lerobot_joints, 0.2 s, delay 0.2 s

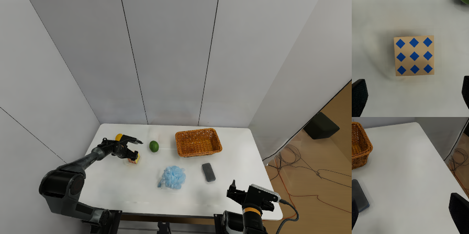R joints -8 0 -27 -9 60 5, 110 -346 253, 83 -30 -48, -30 -95 7, 100. L joints -7 90 -48 -2 34 5, 322 251 111, 31 -7 -95, -23 -97 0, 99. Camera -114 -50 915, 69 2 -73, 3 -100 0
{"right_j1.pos": -7.9, "right_j2.pos": -0.2, "right_j3.pos": -26.8, "right_j4.pos": -9.1, "right_j5.pos": 60.1, "right_j6.pos": 5.3, "right_grip.pos": 100, "left_j1.pos": -7.0, "left_j2.pos": 89.8, "left_j3.pos": -48.2, "left_j4.pos": -1.9, "left_j5.pos": 34.5, "left_j6.pos": 4.9, "left_grip.pos": 99}

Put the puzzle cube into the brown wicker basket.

{"right_j1.pos": -7.9, "right_j2.pos": -0.2, "right_j3.pos": -26.8, "right_j4.pos": -9.1, "right_j5.pos": 60.1, "right_j6.pos": 5.3, "right_grip.pos": 100, "left_j1.pos": -7.1, "left_j2.pos": 99.1, "left_j3.pos": -47.1, "left_j4.pos": -2.5, "left_j5.pos": 24.1, "left_j6.pos": 5.6, "left_grip.pos": 93}
